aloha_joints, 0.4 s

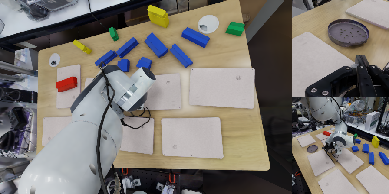R joints -12 36 13 -116 42 102 20, 413 190 48, -53 72 -44, 78 62 9, 2. Camera 459 -199 700, 9 28 -95, 7 -96 -28
[-0.201, 0.634, 0.226, -2.029, 0.732, 1.782, 0.347, 0.02]

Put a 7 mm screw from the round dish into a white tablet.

[-0.197, 0.646, 0.238, -2.051, 0.766, 1.825, 0.316, 0.00]
